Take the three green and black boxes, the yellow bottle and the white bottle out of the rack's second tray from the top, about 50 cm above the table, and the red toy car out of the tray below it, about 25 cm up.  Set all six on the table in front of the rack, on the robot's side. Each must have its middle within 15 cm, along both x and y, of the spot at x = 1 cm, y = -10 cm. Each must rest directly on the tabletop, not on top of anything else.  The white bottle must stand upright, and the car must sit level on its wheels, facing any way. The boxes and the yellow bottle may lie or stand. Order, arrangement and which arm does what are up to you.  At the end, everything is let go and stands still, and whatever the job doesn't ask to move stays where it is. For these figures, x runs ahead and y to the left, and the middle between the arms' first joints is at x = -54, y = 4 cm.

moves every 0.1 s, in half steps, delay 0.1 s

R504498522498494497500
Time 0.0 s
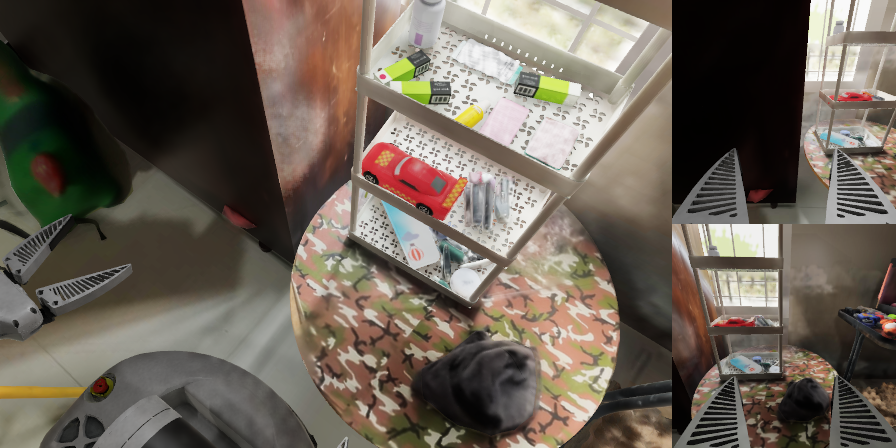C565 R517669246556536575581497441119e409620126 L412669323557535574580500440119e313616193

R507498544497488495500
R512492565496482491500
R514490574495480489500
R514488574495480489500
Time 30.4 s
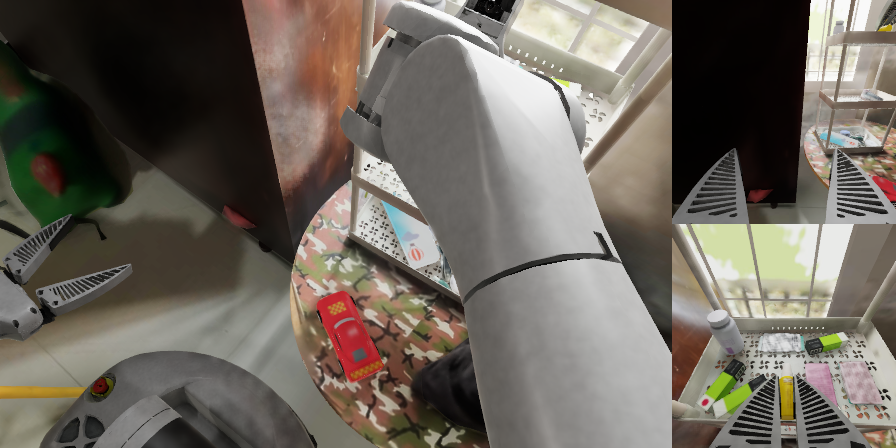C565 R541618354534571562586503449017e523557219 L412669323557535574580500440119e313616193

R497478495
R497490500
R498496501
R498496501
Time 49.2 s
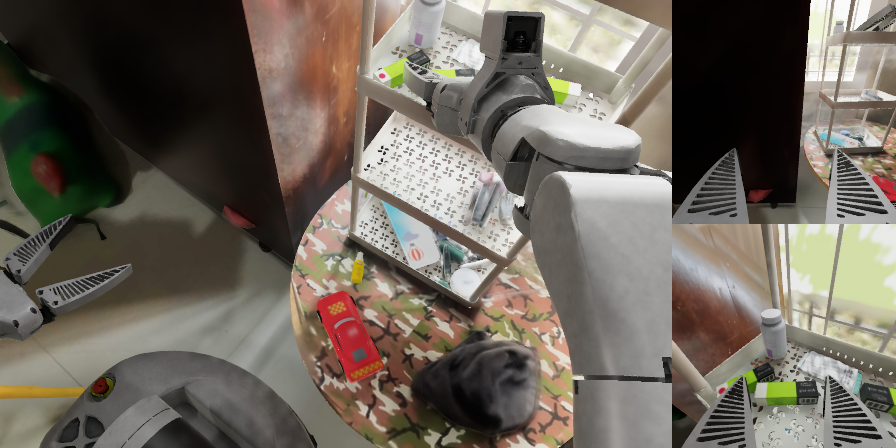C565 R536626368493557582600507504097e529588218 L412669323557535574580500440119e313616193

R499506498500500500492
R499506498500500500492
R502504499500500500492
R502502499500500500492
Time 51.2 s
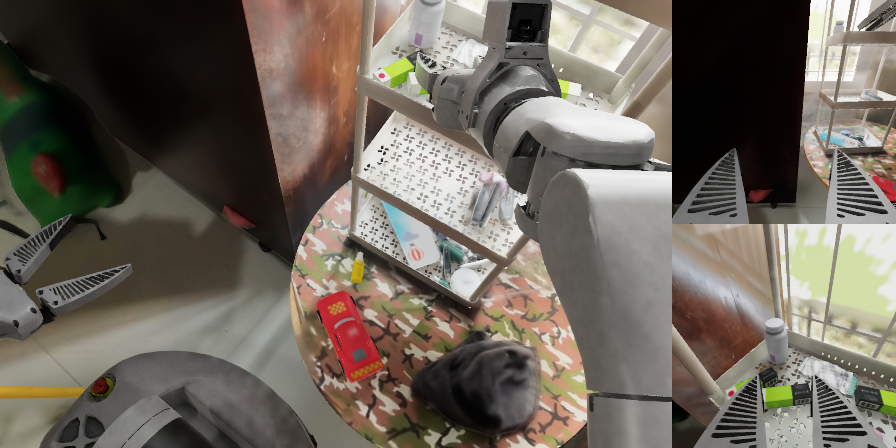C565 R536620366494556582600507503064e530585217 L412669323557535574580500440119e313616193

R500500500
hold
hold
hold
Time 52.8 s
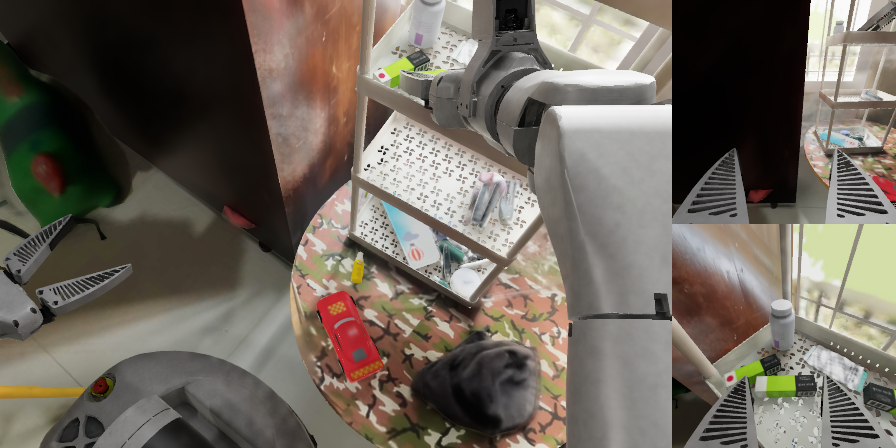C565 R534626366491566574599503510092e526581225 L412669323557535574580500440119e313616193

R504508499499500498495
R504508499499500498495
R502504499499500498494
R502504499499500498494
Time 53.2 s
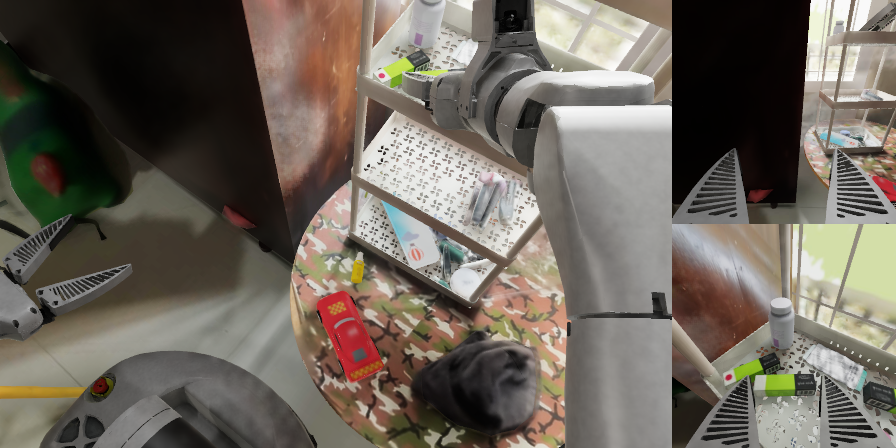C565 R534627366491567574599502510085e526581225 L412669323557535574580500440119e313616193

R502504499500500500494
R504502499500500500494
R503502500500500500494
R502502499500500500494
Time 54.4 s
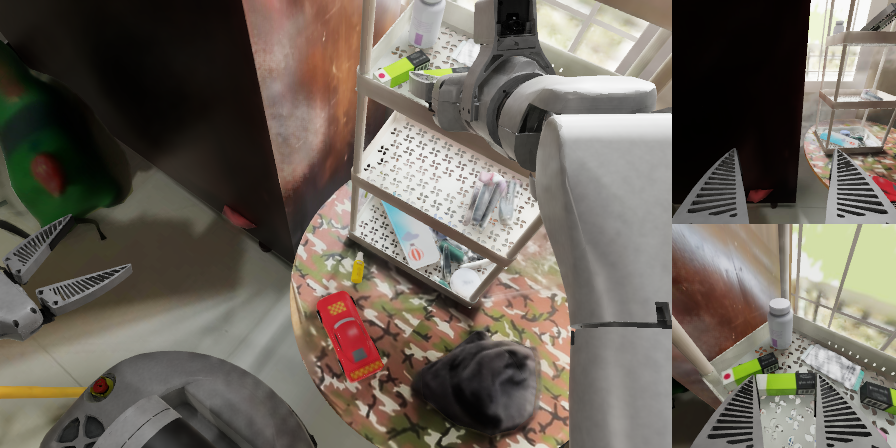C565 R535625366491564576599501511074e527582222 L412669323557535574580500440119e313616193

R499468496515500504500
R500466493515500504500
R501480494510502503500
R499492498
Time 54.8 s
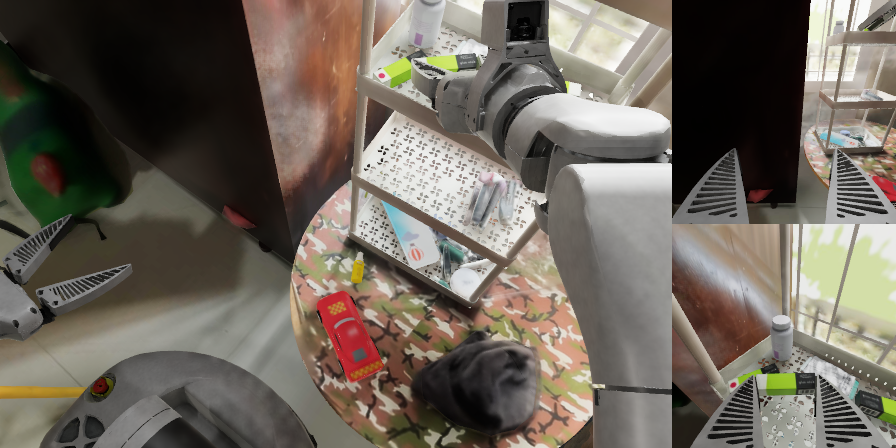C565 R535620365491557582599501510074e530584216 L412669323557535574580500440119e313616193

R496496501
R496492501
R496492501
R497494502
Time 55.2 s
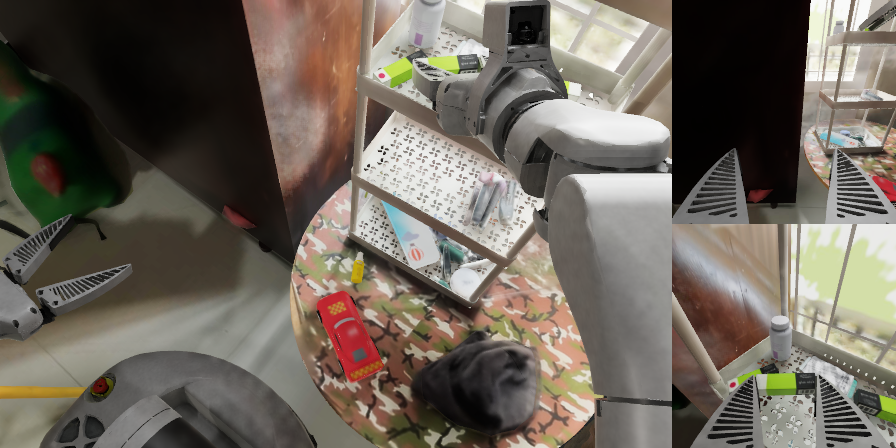C565 R535620365491557582599502510074e531584215 L412669323557535574580500440119e313616193

R498496501
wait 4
R494486482500502500500
R489474464503506500500
R486470446504510499500
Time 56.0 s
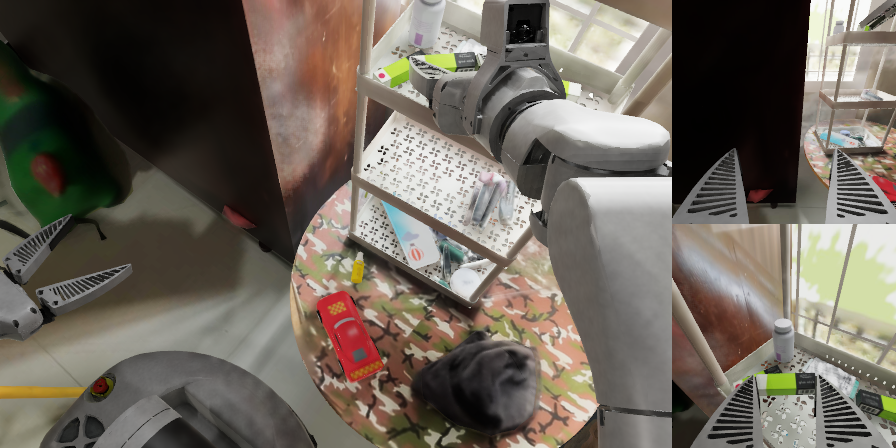C565 R532615361492555583600503507074e532584211 L412669323557535574580500440119e313616193

R485472434502510499500
R493488453500506500500
R493494453499508498500
R486496439500510497500
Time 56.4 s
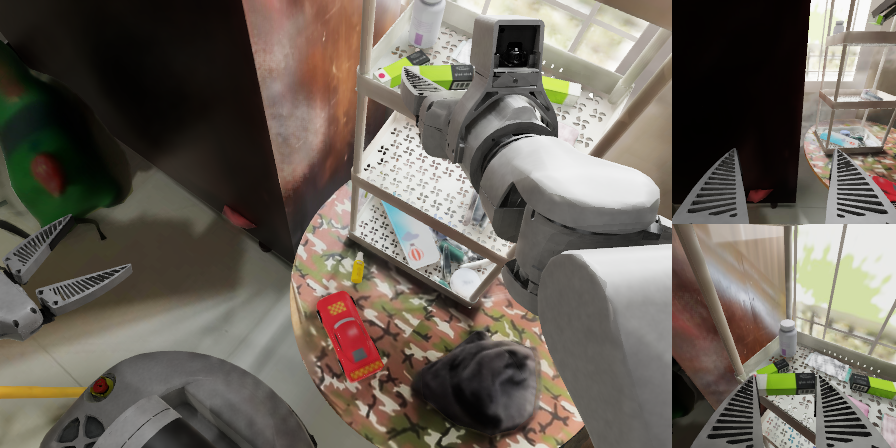C565 R530613352497554584600503502074e534585202 L412669323557535574580500440119e313616193

R489498454e506516461
R494508457500506500500e504520465
R489536447496508501500
R489544444496510501500
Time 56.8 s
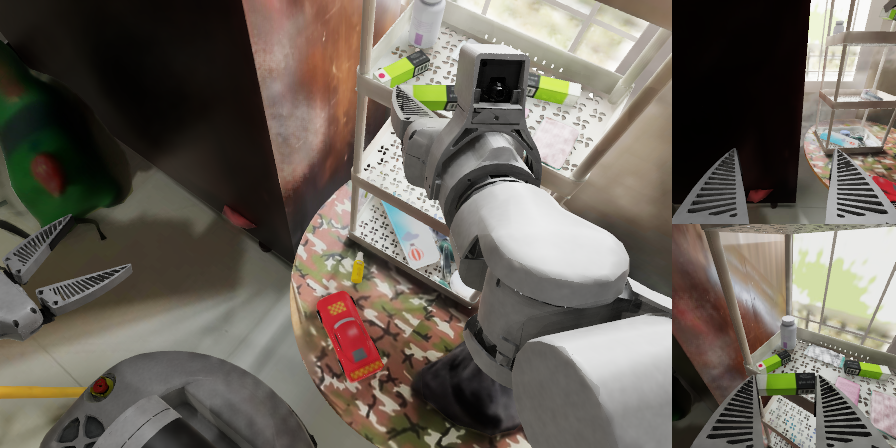C565 R527615340502555584600502496074e535588192 L412669323557535574580500440119e313616193

R495544452497510500500
R498558460497508500500
R500570463496508501500
R502572464496508501500
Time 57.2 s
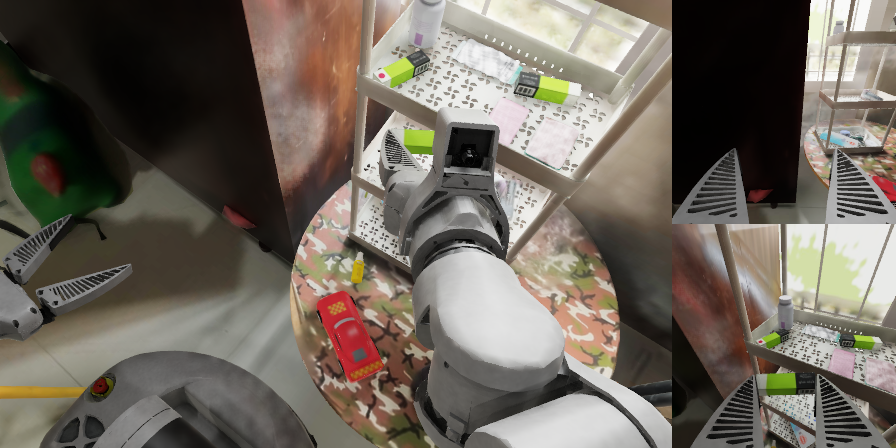C565 R526623333507556583600502491074e535591185 L412669323557535574580500440119e313616193

R502572472497506502500
R505576477497506502500
R510578476497508500500e494540477
R507554483497506500500e495532486
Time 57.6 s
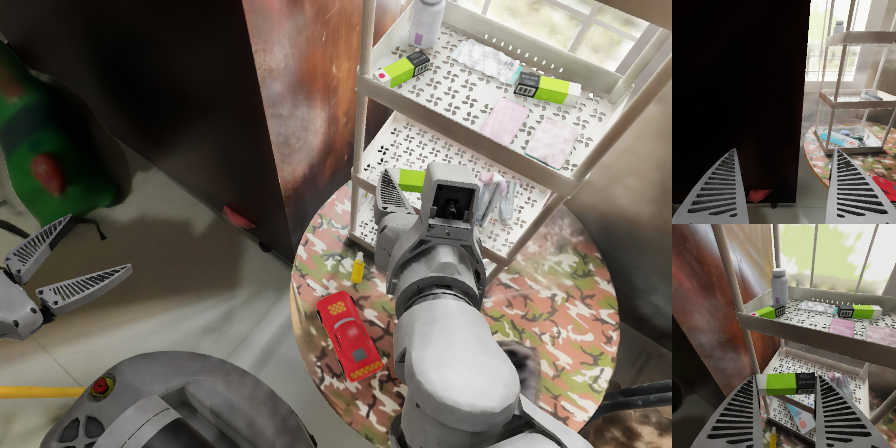C565 R526636329510556582599502486074e534596179 L412669323557535574580500440119e313616193

R502568482496504501500
R506570484497506500500
R508580480496506501500
R505554487
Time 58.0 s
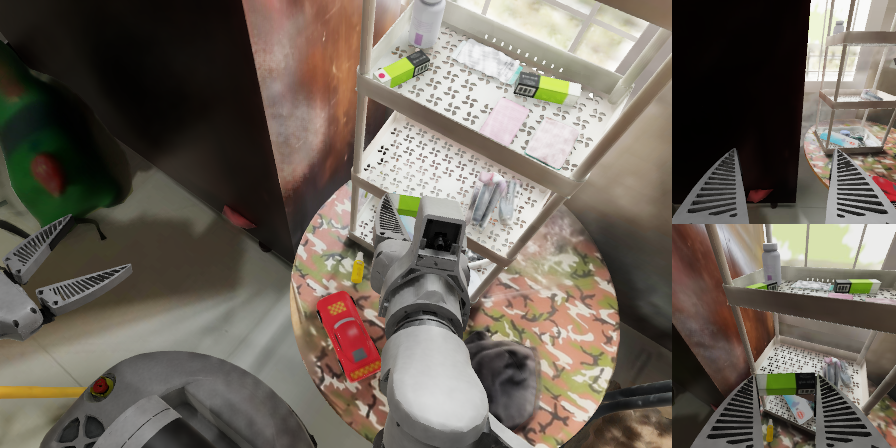C565 R527649326513558580598503482074e533602176 L412669323557535574580500440119e313616193

R506554488497504500500
R508566487497506500500
R507580483496506501500
R503554488
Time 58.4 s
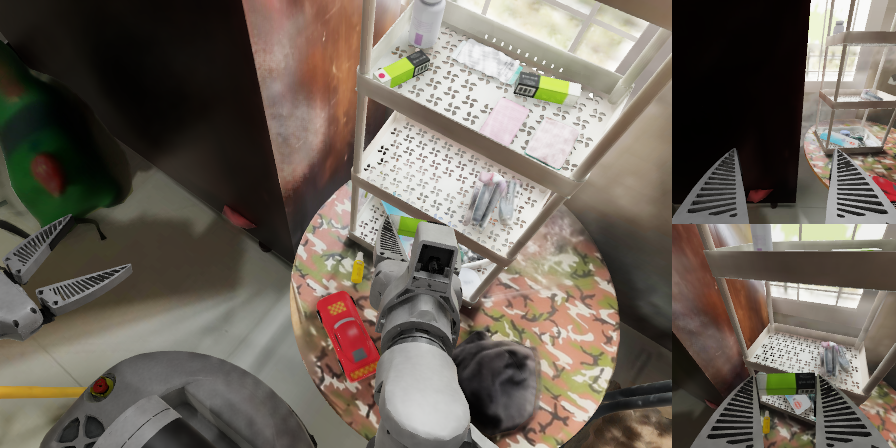C565 R528660323515560579598503479074e532606174 L412669323557535574580500440119e313616193

R505554489497504500500e492532496
R507566490497506500500e489538495
R500594480494506502500
R500562486
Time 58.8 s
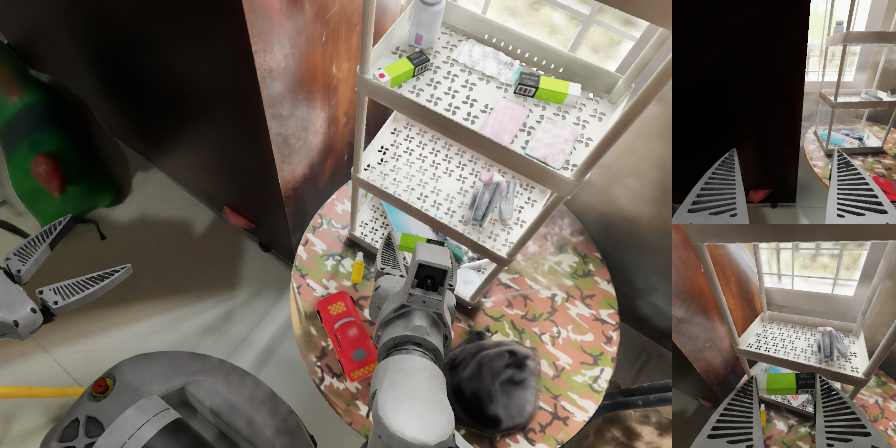C565 R530672321518561577597503475074e530611173 L412669323557535574580500440119e313616193

R502556489497504500500
R507566490497506500500
R505578487497506500500
R501554492
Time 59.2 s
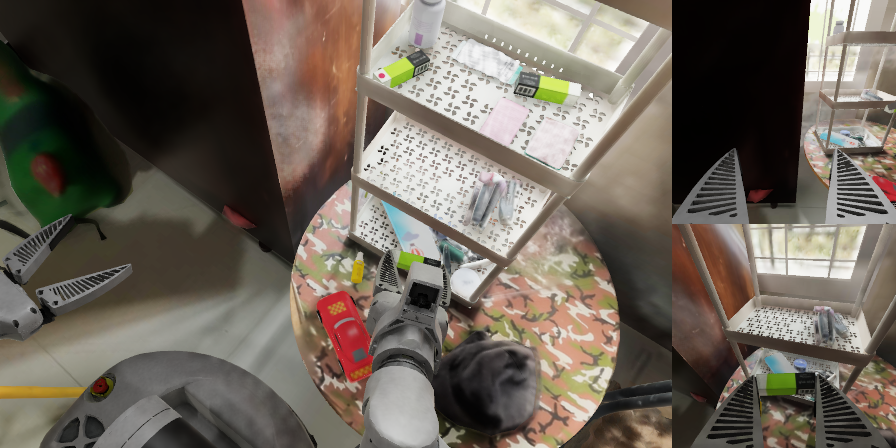C565 R531684319521562576596503471074e529615173 L412669323557535574580500440119e313616193

R500556490498504501500
R505566489497506500500
R504580485496506501500
R499554491e487532499
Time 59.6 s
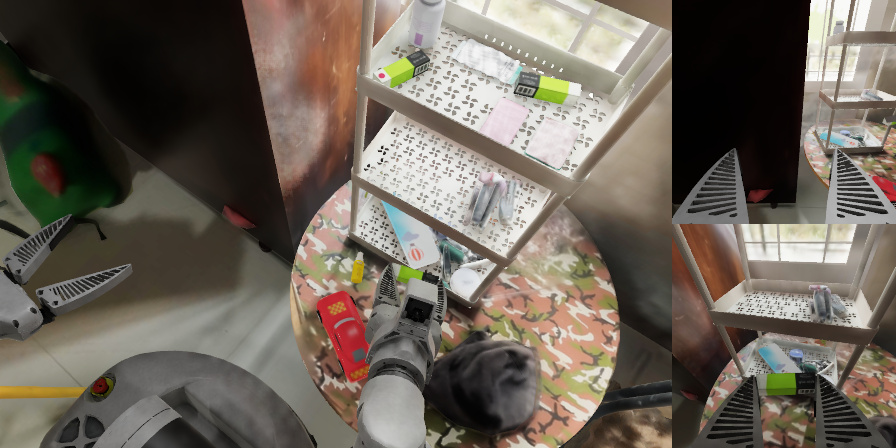C565 R533696318524563574594503467074e527621173 L412669323557535574580500440119e313616193

R499554491497502500500e484534499
R498576484496504501500
R497584482496506501500
R497554490
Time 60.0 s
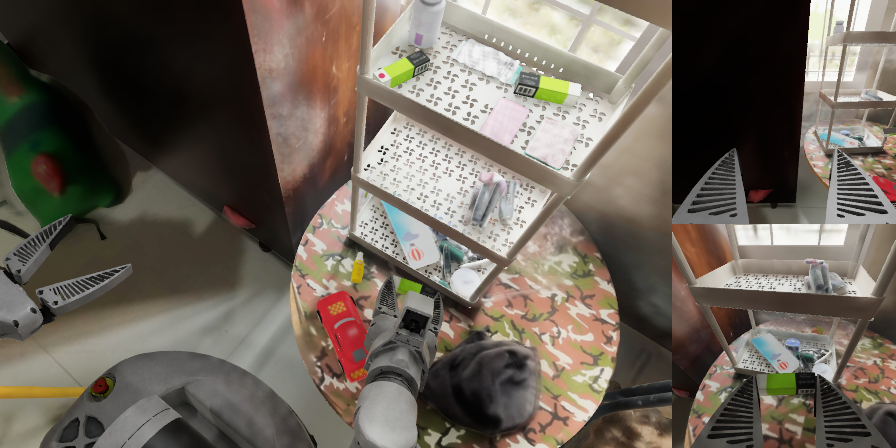C565 R533708316526565572593503464074e524626174 L412669323557535574580500440119e313616193

R499554491498502501500
R504566492498504501500
R499580488497504500500
R494554492
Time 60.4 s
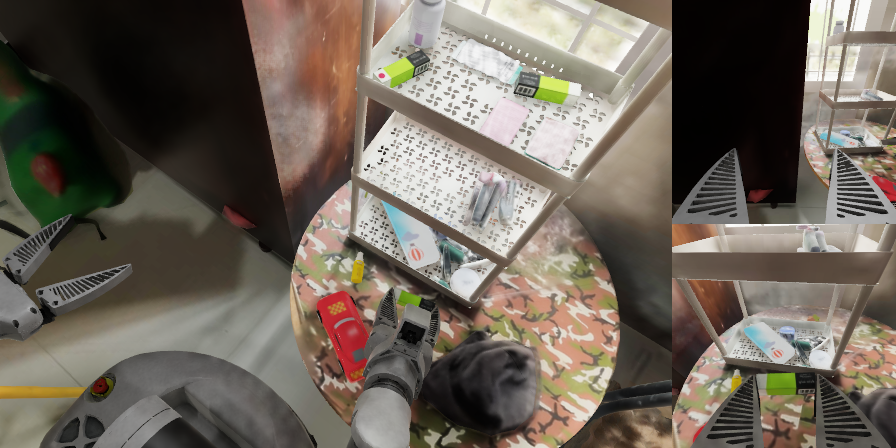C565 R535720314528565570592502461074e522631175 L412669323557535574580500440119e313616193

R493554493498502501500e480532502
R498564494e473540507
R493582487496502501500
R494556492
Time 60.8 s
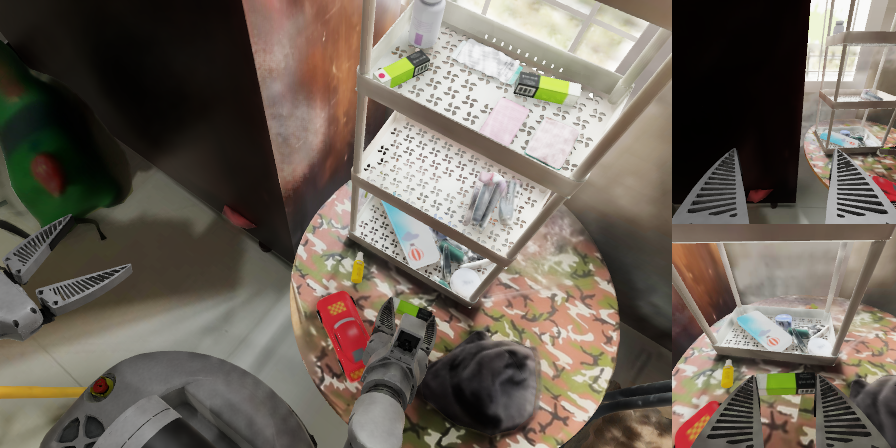C565 R535732312530567568591502458074e518637176 L412669323557535574580500440119e313616193

R493546497500500500500
R496552498
R494554495500500500500
R493542497
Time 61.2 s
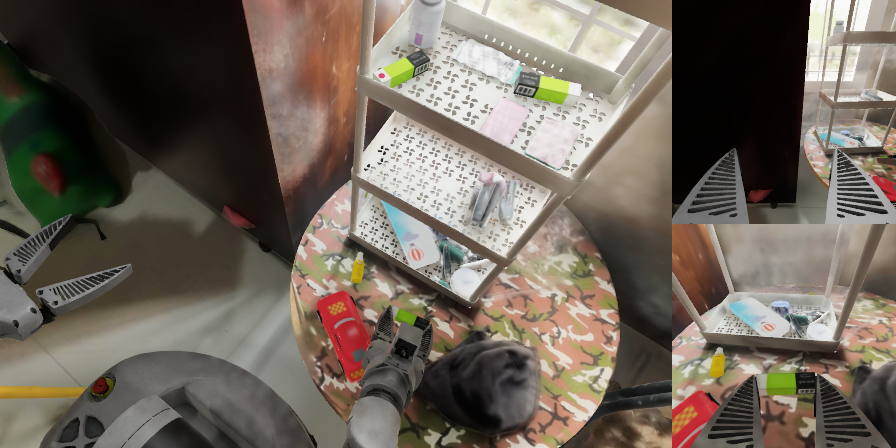C565 R536741312530566568590503457074e514642178 L412669323557535574580500440119e313616193

R492534499
R492528499
R493524500
R493520500
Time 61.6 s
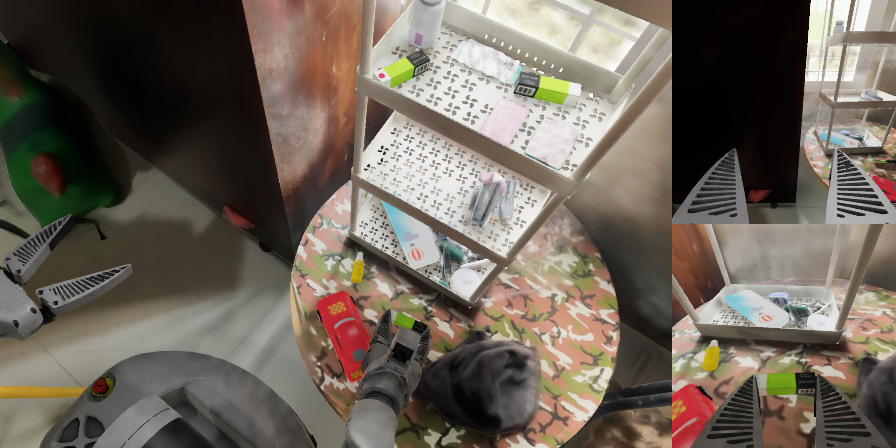C565 R536746312531566568590503457074e512644180 L412669323557535574580500440119e313616193

R493516500
R493514500
R494514499
R494514499
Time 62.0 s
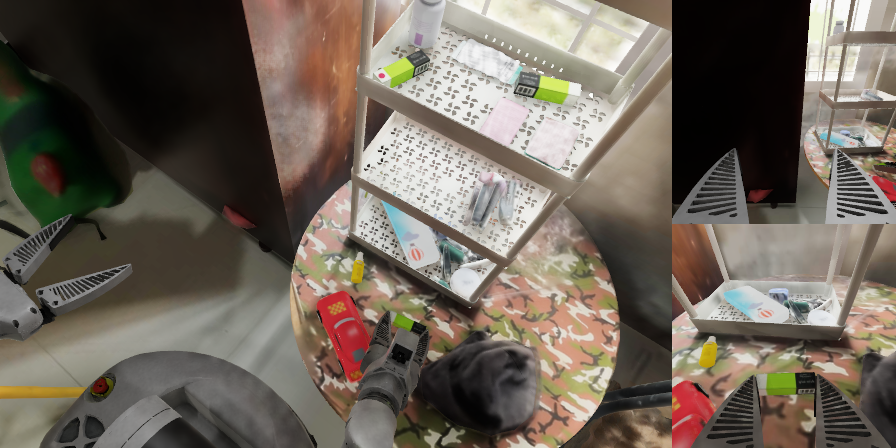C565 R536749312531566568590503457074e511646180 L412669323557535574580500440119e313616193

R493514500
R493510500
R492504499499498498520
R494502499499500498520
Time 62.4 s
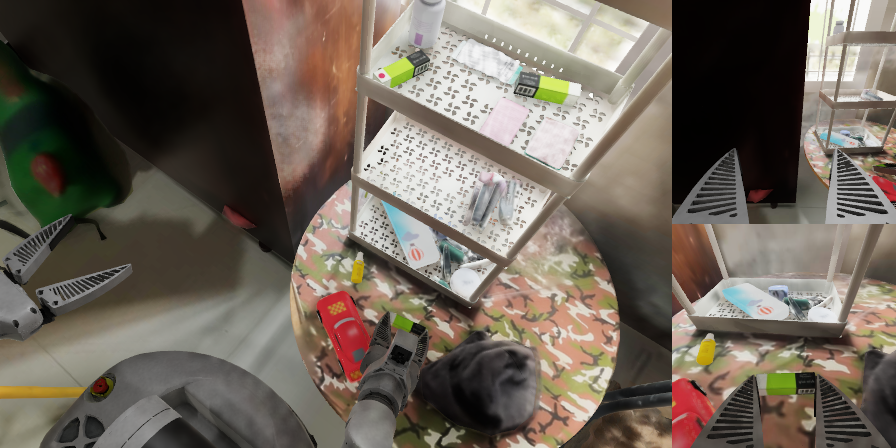C565 R536750312531566568590503457081e510647181 L412669323557535574580500440119e313616193

R494502499499498498512e493508497
R494504499
R489508495
R494502499
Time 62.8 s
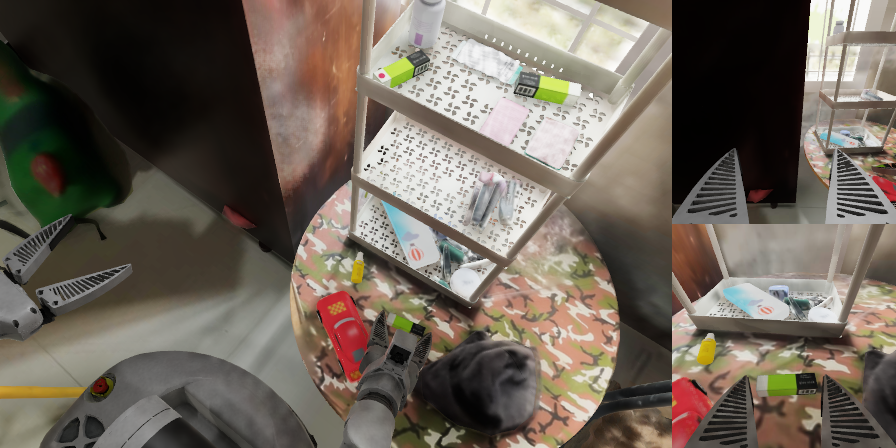C565 R535750311531567568590502457092e509647181 L412669323557535574580500440119e313616193

hold
hold
hold
hold
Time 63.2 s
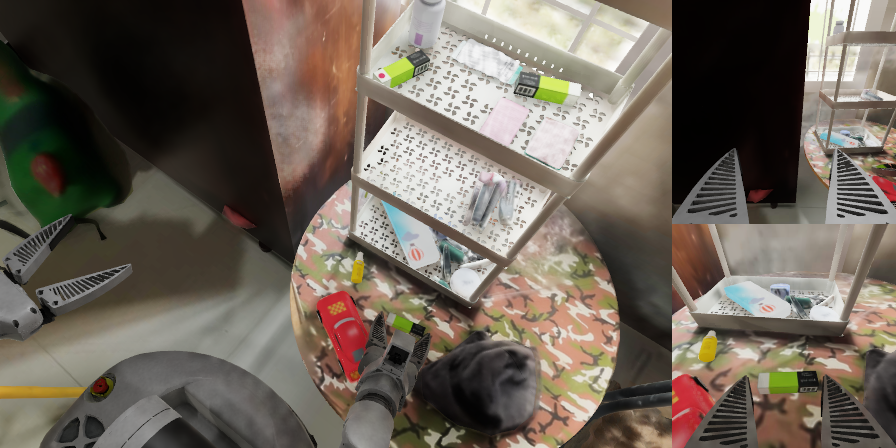C565 R535750311531567568591502458092e509647180 L412669323557535574580500440119e313616193

hold
R498482494
R495464486
R496442484
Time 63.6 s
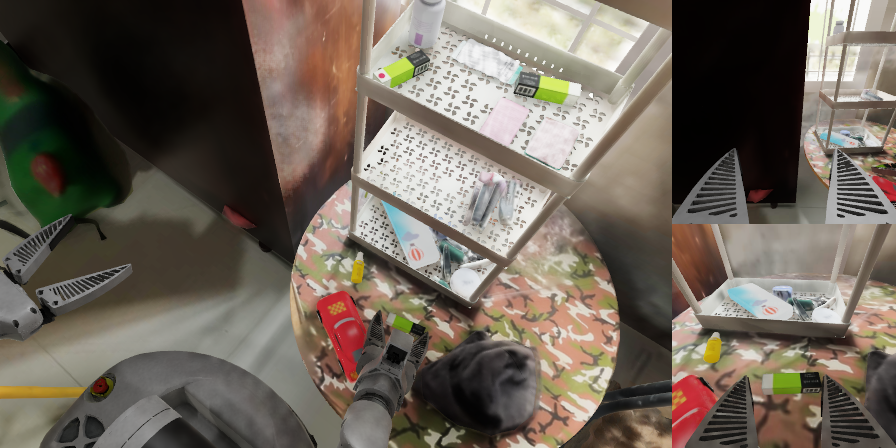C565 R533745310530566568591502458092e512644178 L412669323557535574580500440119e313616193

R495426486
R496400498501500502500
R498386504
R498380511504498499495e524464478
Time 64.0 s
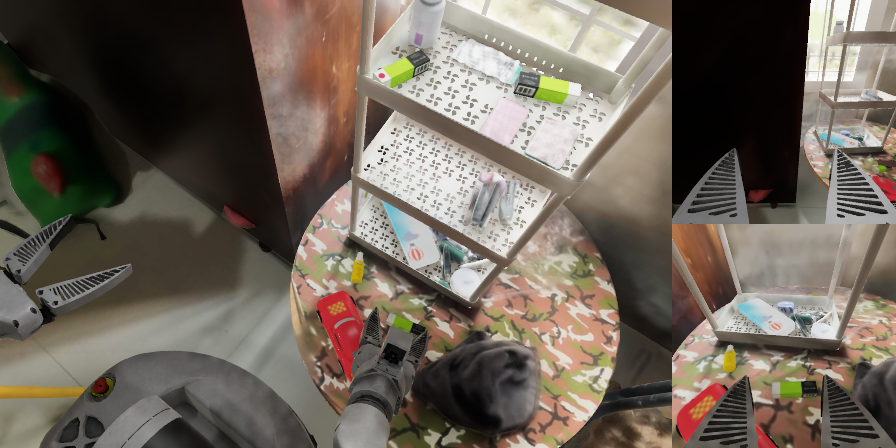C565 R531725311529566569591503459092e517638173 L412669323557535574580500440119e313616193

R497380517504496499495e519468482
R490396510501496502494
R492394513501496502494
R499382523504496499494
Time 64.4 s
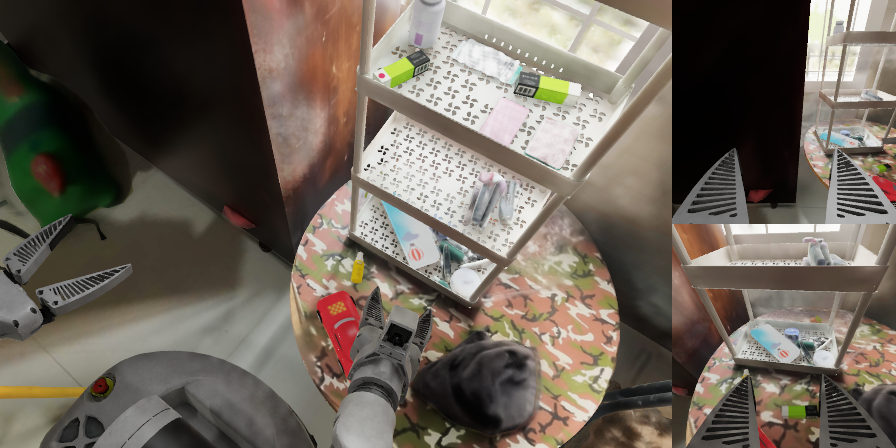C565 R529705314527565571592504461083e521631172 L412669323557535574580500440119e313616193

R500380527504496499494
R498382528504496499494e517476517
R499380530e515480524
R492392523503496500500
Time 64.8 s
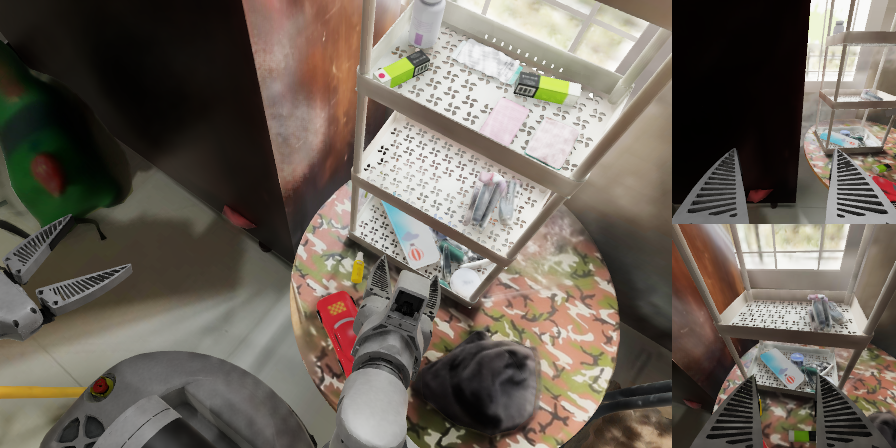C565 R529681319526563573593505463075e525625175 L412669323557535574580500440119e313616193

R491384529504494499500
R497380530504496499495
R496378532504496499495
R496376535504496499494e516474553
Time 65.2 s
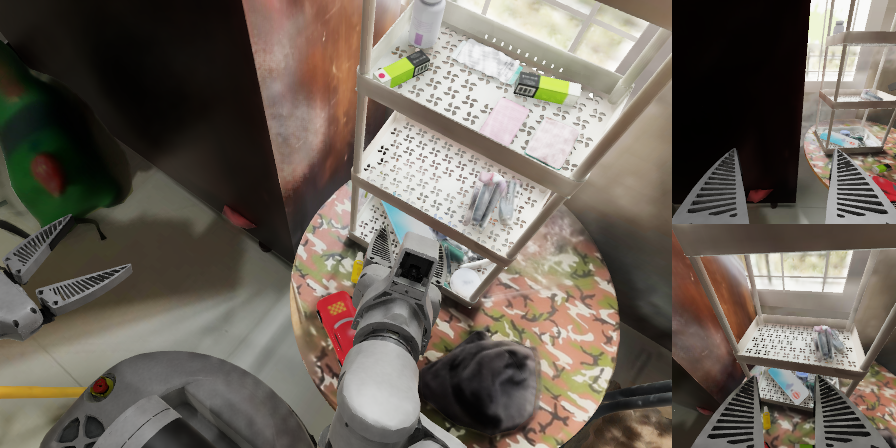C565 R526659324523561576594506467070e529619182 L412669323557535574580500440119e313616193

R497376537504496499500e514472557
R492384537504496502494
R495378541506496501500
R498378548506496498495
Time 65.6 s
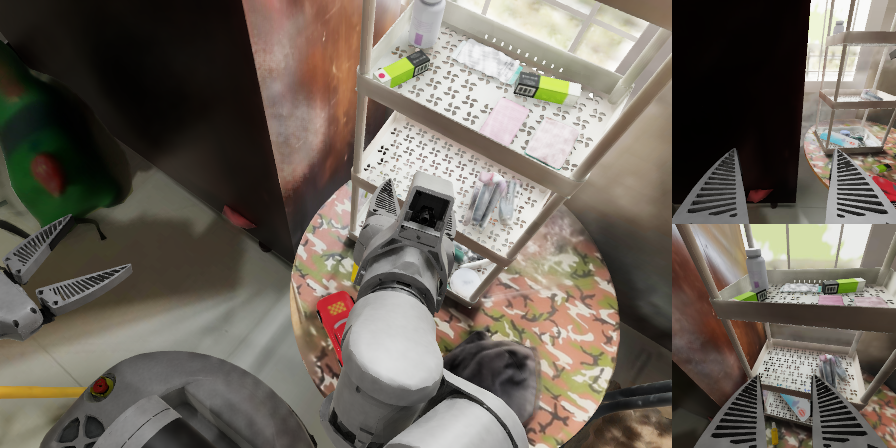C565 R526633333521559578595507470061e531611195 L412669323557535574580500440119e313616193

R497380554504496499500
R495400558503496500495
R497418561e500438559
R497448564503498500495e497444551
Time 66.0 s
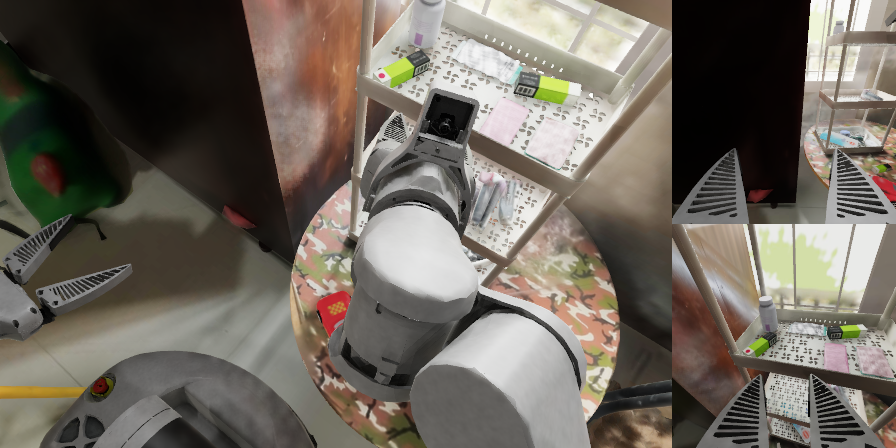C565 R526618344519559579596507472055e531603208 L412669323557535574580500440119e313616193

R502446568506500501500
R503476566
R498498563
R496508552
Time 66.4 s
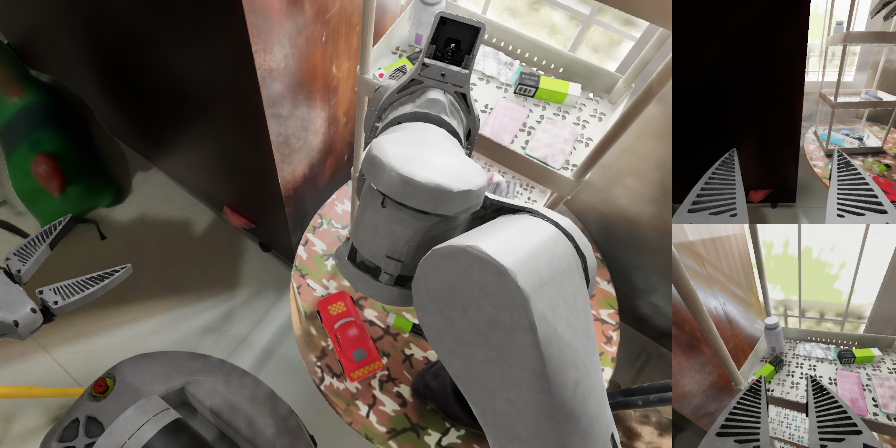C565 R527614355519557580595508471052e529598216 L412669323557535574580500440119e313616193

R496504535e496478518
R497506527e499478508
R501492526
R499500523
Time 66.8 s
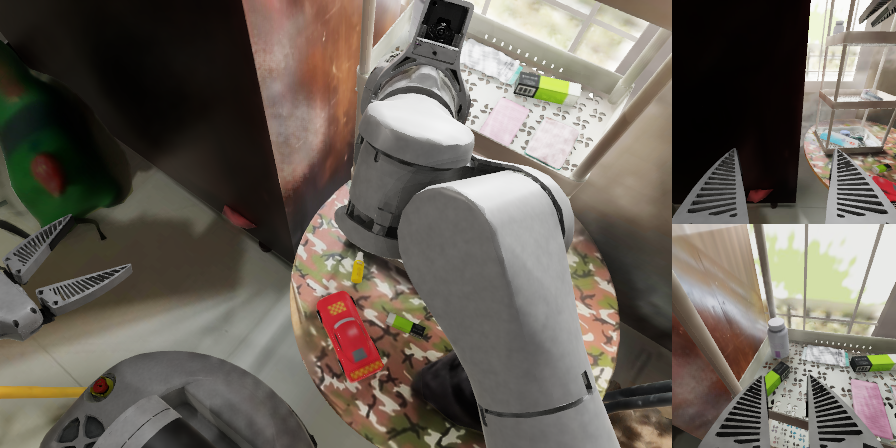C565 R526616362519558579596508472052e527596221 L412669323557535574580500440119e313616193

R498506518
R499504516501502502500
R499504513
R501504512e501486502
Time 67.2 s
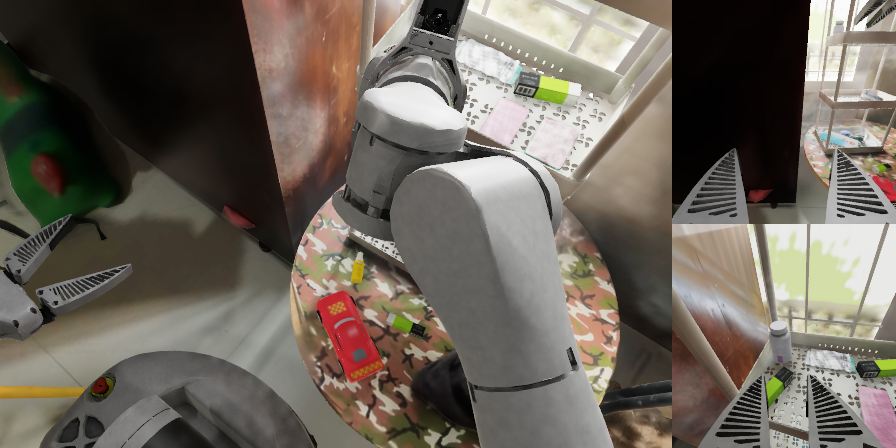C565 R526617364519557580595508471052e527596223 L412669323557535574580500440119e313616193

R501506512e503482500
R501490512
R499494508
R496500505
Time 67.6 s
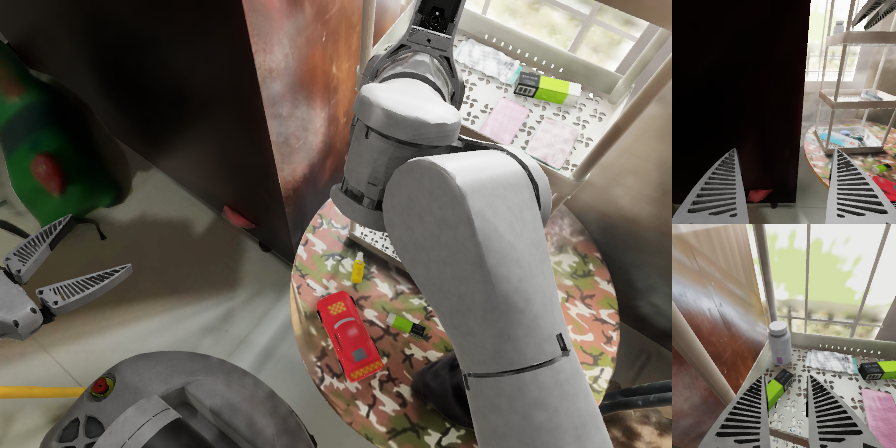C565 R526618366520557579595508471052e527594223 L412669323557535574580500440119e313616193

hold
hold
hold
hold
